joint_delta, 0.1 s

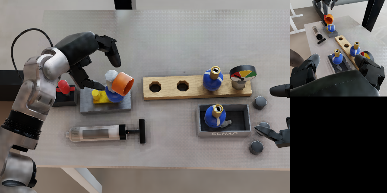R joints 9 -39 -21 -31 16 49 9, 269 -220 185, 39 82 -41, 90 -43 0, 73, tips -16 38 130, -18 123 127, -47 42 59. L joints -44 41 -24 13 6 13 -37, 347 99 181, -30 -57 -76, 89 -46 -1, 49, tips 10 55 126, 11 113 133, 45 42 56. Camera 8 -4 865, 39 4 -92, 2 -100 -3

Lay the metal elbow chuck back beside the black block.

R500500500500500500500505t500500500i500500500m500500500 L456473498621492413494506t500501500i500499500m500500500
